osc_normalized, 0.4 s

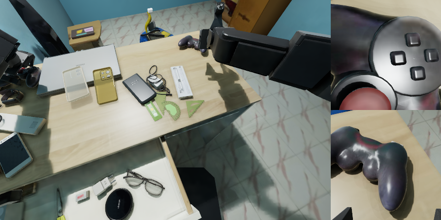R 755 -162 107, 85 -7 -53, -5 -100 4, 57. L 631 658 20, 16 41 -90, 99 -10 13, 99. Base. Camera 220 26 423, 50 0 -87, 1 -100 0

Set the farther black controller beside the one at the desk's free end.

[-0.001, -0.004, 0.000, 0.000, 0.000, 0.000, -0.16, 0.004, 0.005, -0.013, 0.000, -0.008, 0.009, 0.16, 0.000, 0.000, 0.005]
